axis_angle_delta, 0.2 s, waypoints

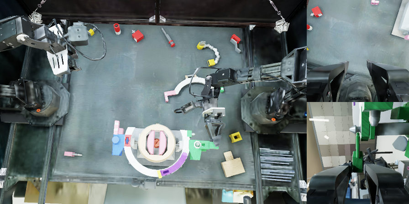R -169 -210 217, -100 1 -4, 4 -2 -100, 15. L 67 254 304, 8 -32 -95, -96 -28 1, 32. Camera -254 -10 1008, 27 1 -96, 4 -100 0

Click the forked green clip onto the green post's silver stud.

right position: 0.0 0.1 -0.3; rotation: 0.97 -0.20 0.14 0.7; gripper: 0.0
left gripper: 3.3
